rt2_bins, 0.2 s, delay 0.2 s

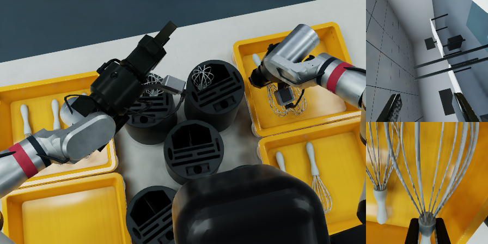R 462 -282 69, 11 -3 -99, -18 98 -5, 14. L 505 -5 389, 63 -78 -2, 19 18 -96, 62. Camera 146 41 1097, 23 -5 -97, -21 -98 0

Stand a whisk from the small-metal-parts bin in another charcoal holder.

0 128 128 128 128 128 128 255 132 149 124 161 115 125 1
